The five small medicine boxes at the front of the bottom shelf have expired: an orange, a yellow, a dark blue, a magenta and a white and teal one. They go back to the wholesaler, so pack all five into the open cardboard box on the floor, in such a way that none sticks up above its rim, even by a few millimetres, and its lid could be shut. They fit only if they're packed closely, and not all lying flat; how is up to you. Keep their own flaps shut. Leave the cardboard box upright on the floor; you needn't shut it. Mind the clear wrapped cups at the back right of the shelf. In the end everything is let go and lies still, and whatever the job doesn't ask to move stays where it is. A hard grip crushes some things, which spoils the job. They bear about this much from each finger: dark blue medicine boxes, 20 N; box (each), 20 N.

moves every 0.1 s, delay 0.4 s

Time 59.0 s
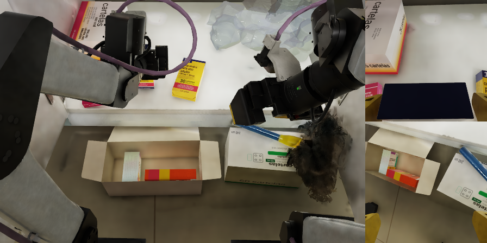C555 R534608328459588524589533533088 L476614377500551586600500500082

L500502499
L500502499
L500502499
L500502499
L500502499
L500502499
L500502499
L500502499
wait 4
L500500500500500500495
L500500500500500500495
L500500500500500500495
L500500500500500500495
L500500500500500500495
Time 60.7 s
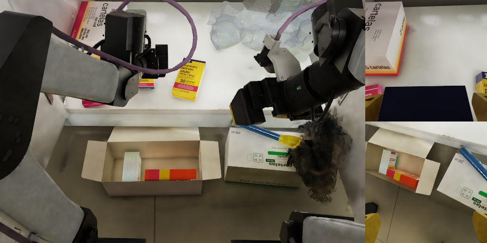C555 R534608328459588524589533533088 L476614377500551586600500500081

L500500500500500500495
L500500500500500500495
L500500500500500500495
L500500500500500500495
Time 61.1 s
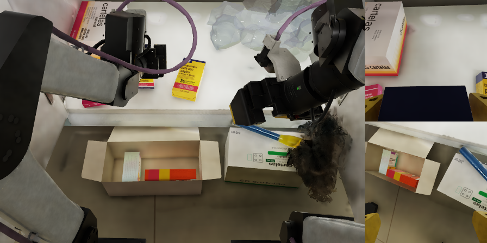C555 R534608328459588524589533533088 L476614377500551586600500500073

L500500500500500500495
L500500500500500500495
L500500500500500500495
hold
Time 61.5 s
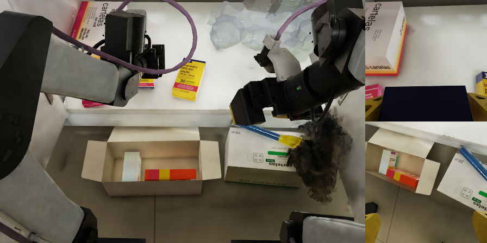C555 R534608328459588524589533533088 L476614377500551586600500500067

hold
hold
hold
hold
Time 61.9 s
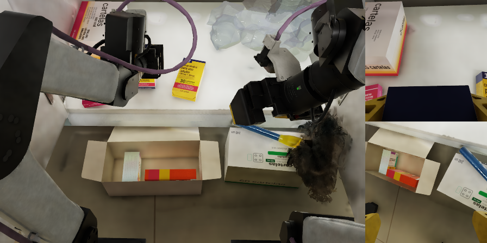C555 R534608328459588524589533533088 L476614377500551586600500500062

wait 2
R498499501502498501495 L501497496499501500500
R495499501503497503495 L501494491497501500500
R488498503506492507495 L505489480494502496500
R482496505510487510495 L509485470492503493500
R479495507513484512495 L514487462491504488500
R478495507514482513495 L520493457490505484500
R481496507512485510495 L518504461490504486500
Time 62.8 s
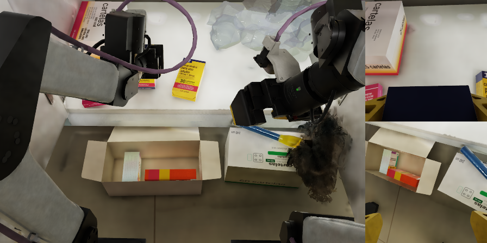C555 R533608327457587524588534534084 L476614377500552585600501499062

R482496507512485510495 L518513458487504485500
R482496506512485510495 L519513457487504484500
R484496505511486509495 L517509461489503485500
R482497505511485510495 L518505462489504483500
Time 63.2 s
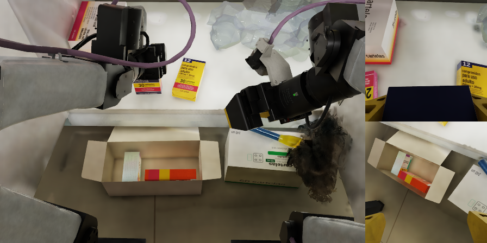C555 R528608328446580525579539547078 L480608368509556582599490495062

R481497504512484510495 L517504465489504483500
R483497503511486509495 L515506469490503485500
R481496503512484510495 L514505471489504484500
R479496503512483511495 L513505474489504482500
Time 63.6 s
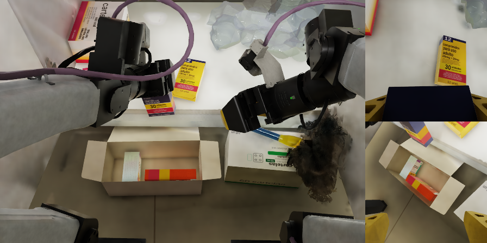C555 R524609329437574524570541559071 L485611357521563575597476493062

R482496503510485510495 L509503480491503485500
R482496502510486510495 L508502481490503485500
R483495502511486509495 L507501483490503485500
R484495501510487509495 L507501484491503486500
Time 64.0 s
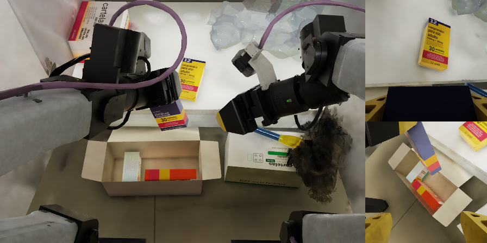C555 R520609330427565521557541571064 L490612348535566566591460493062

R487496500508489507495 L507500485492504486500
R489495500507492506495 L508500484493504486500
R490495501506493506495 L507501484492504486500
R491495500505494505495 L506501486494503489500
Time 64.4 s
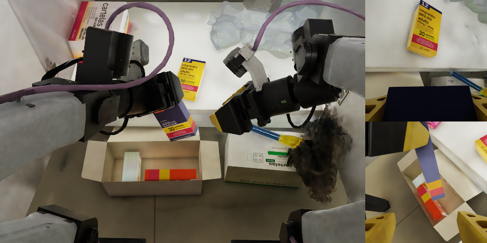C555 R516610331421559516545539580057 L491613344544567559585448496062

R493497500503495504495 L506499488495503491500
R495496499502496503500 L505500488495503492500
R495496499502497503500 L504500490496502493500
R496496500502498503500 L503500492497501495500
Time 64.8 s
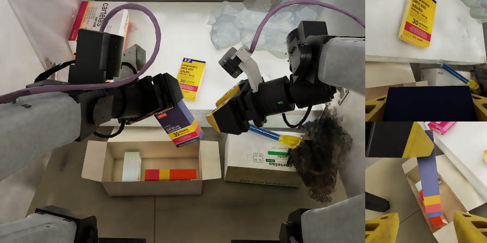C555 R514610331418555514539537584051 L492613342553566554579438498062

R496496500501498503500 L502501493498501497500
R496497500 L501501494
R497498500 L501501494
R499498500 L501501494
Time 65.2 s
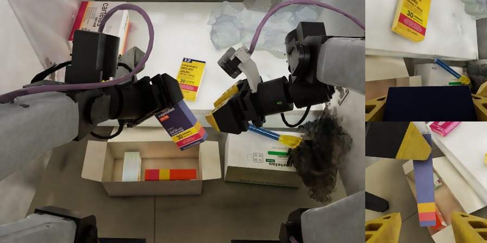C555 R513610331417554514538536585048 L493613340557564551575434499062

R500498501 L500501495
L500499497
hold
hold
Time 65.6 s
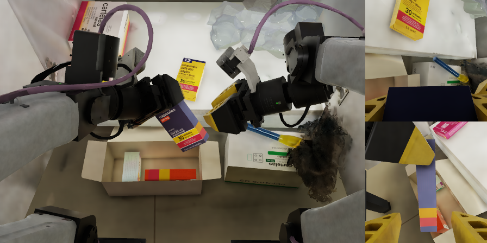C555 R512609331416552513535536586048 L493613339558564550574433499062

hold
hold
R497502502501500499500
R494504502
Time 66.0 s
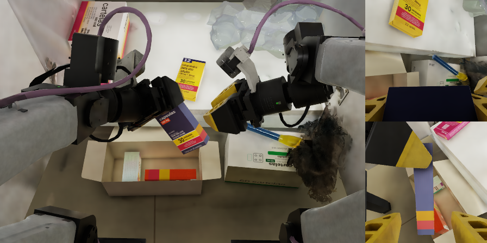C555 R512609331416552513535536586048 L494613339559564549574433499062

R487509502502500499500
R485513501
R486515500
R490513502499503497500
R492511504500503497500
R494511503500503497500
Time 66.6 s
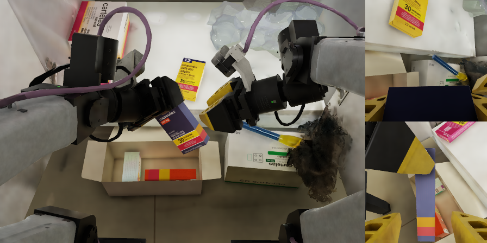C555 R509609331415551512533535588048 L494613339559564549574433499062

R495513501499503497500
R496514501499503496500
R496514501499503496500
R496514501499503496500
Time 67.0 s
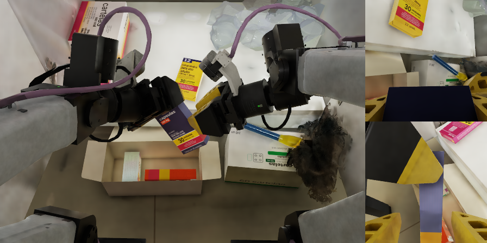C555 R505611331414551510532536588048 L494613339559564549574433499062

R499513501499503497500
R501511501499503497500
R503510502499503497500
R503510501499503496500
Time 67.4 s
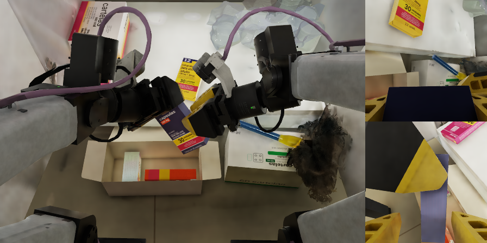C555 R502612331414551510532536588048 L494613339559564549574433499062

R503510500499503496500
R503509500499503497500
R503508500500502497500
R502505500
